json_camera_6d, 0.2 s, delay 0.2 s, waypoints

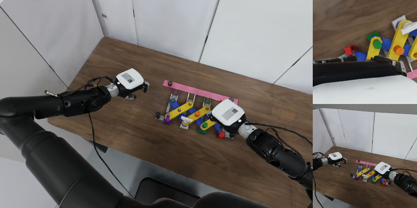R 244 78 739, -4 46 89, -70 -65 31, 33, tips -47 132 169, -43 181 167, -39 122 101, -55 121 97, -76 122 92. L -74 -45 807, 19 42 89, 84 -54 8, 39, tips 30 128 177, 28 183 175, 27 120 107, 46 120 106, 67 124 106. Camera 807, 0 -44 -90
{"right": {"position": [0.244, 0.078, 0.739], "rotation": [-0.715, 0.607, -0.347, -0.698, -0.646, 0.309], "gripper": 0.033, "thumb": [-0.047, 0.132, 0.169], "index": [-0.043, 0.181, 0.167], "middle": [-0.039, 0.122, 0.101], "ring": [-0.055, 0.121, 0.097], "little": [-0.076, 0.122, 0.092]}, "left": {"position": [-0.074, -0.045, 0.807], "rotation": [-0.516, -0.727, 0.454, 0.836, -0.542, 0.082], "gripper": 0.039, "thumb": [0.030, 0.128, 0.177], "index": [0.028, 0.183, 0.175], "middle": [0.027, 0.120, 0.107], "ring": [0.046, 0.120, 0.106], "little": [0.067, 0.124, 0.106]}}

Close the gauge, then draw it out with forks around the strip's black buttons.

{"right": {"position": [0.307, 0.098, 0.744], "rotation": [-0.820, 0.503, -0.274, -0.573, -0.737, 0.360], "gripper": 0.041, "thumb": [-0.046, 0.133, 0.168], "index": [-0.043, 0.179, 0.166], "middle": [-0.039, 0.122, 0.101], "ring": [-0.055, 0.121, 0.097], "little": [-0.076, 0.122, 0.092]}, "left": {"position": [-0.026, 0.008, 0.812], "rotation": [-0.490, -0.759, 0.428, 0.867, -0.477, 0.146], "gripper": 0.034, "thumb": [0.030, 0.129, 0.177], "index": [0.028, 0.182, 0.175], "middle": [0.027, 0.120, 0.107], "ring": [0.046, 0.120, 0.106], "little": [0.067, 0.124, 0.106]}}
